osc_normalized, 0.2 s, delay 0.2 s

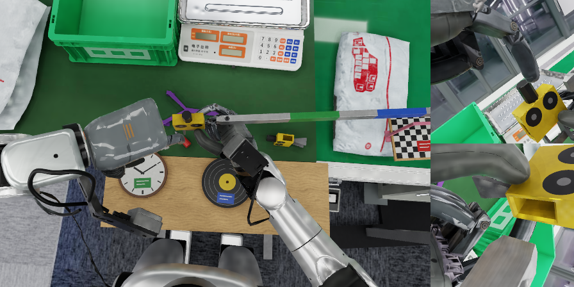R 375 25 275, -8 99 15, 100 9 -3, 19, tips 64 141 101, 66 141 131, 26 100 80, 22 99 84, 8 124 87. L 308 79 350, 29 -23 -93, -43 84 -34, 68, tips 47 -113 134, 25 -157 151, -11 -109 87, -17 -112 85, -26 -133 88. Camera 209 -22 908, 20 2 -98, 9 -100 0

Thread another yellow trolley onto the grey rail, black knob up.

[0.002, -0.002, 0.002, 0.000, 0.000, 0.000, 1.00, 0.000, 0.000, 0.000, 0.000, 0.000, 0.000, 0.000, 0.000, 0.000, 0.000, 0.000, 0.000, 0.000, 0.000, 0.000, 0.000, 0.001, 0.000, 0.000, 0.000, 0.000, -0.32, 0.000, 0.000, 0.000, 0.000, 0.000, 0.000, 0.000, 0.000, 0.000, 0.000, 0.000, 0.000, 0.000, 0.000, 0.000]
